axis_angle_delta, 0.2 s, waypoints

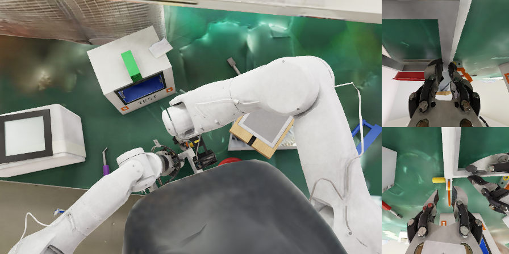R 328 -55 70, -12 -1 -99, -8 100 0, 31. L 284 8 46, 5 -42 -91, 99 12 0, 12. Camera 179 -8 1038, 19 -7 -98, -34 -94 0

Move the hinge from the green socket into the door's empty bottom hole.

right position: 1.1 -1.4 3.5; rotation: 0.03 -1.00 0.02 1.1; gripper: 3.2
left position: 1.3 0.0 0.7; rotation: 0.00 0.08 -1.00 1.0; gripper: 0.0
